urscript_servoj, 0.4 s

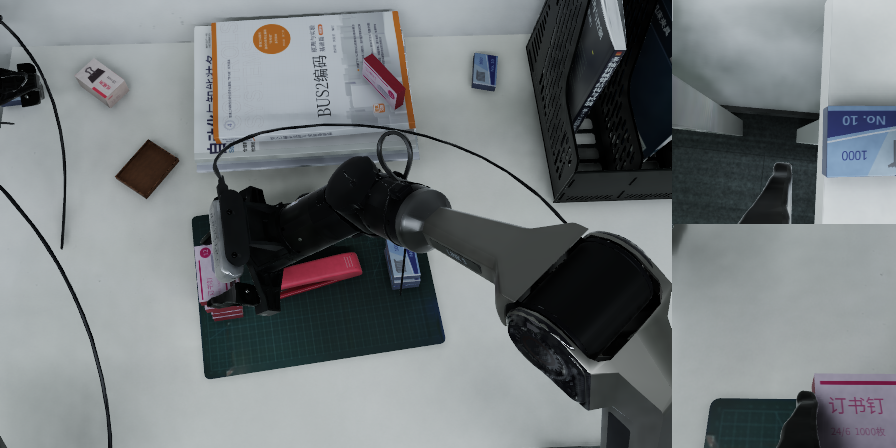R joints 43 116 -71 70 42 -109, 254 115 99, -10 75 -65, 99 13 0, 68. L joints 17 133 -101 -14 35 20, 538 422 38, 48 4 -88, 10 -100 1, 79. Camera -3 -10 854, 38 -2 -93, -3 -100 0
servoj([0.7472, 2.0285, -1.2409, 1.2227, 0.7290, -1.9108]) # right
rq_move(83) # right
servoj([0.3049, 2.3230, -1.7681, -0.2450, 0.6161, 0.3478]) # left
rq_move(55) # left

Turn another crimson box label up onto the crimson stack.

servoj([0.7474, 2.0367, -1.2212, 1.2540, 0.7062, -1.9466]) # right
rq_move(99) # right
servoj([0.2971, 2.4042, -1.8369, -0.2506, 0.5799, 0.3448]) # left
rq_move(53) # left
